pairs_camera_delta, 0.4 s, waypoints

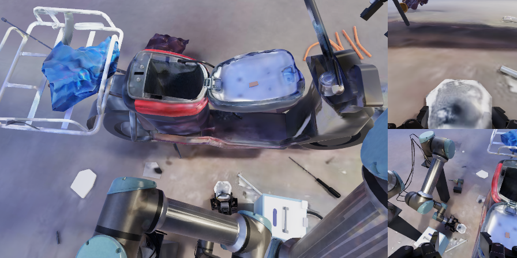R 370 -211 466, -44 62 65, -33 -79 52, 62. L 171 378 1349, 3 -52 85, 100 -5 -7, 87. Camera 1397, -9 -43 -90

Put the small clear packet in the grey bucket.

R: position x=+0 y=+0 z=+0 grip=+1 | L: position x=-1 y=-1 z=+1 rotation rx=+0.0 ry=-0.2 rz=-0.3 grip=-8
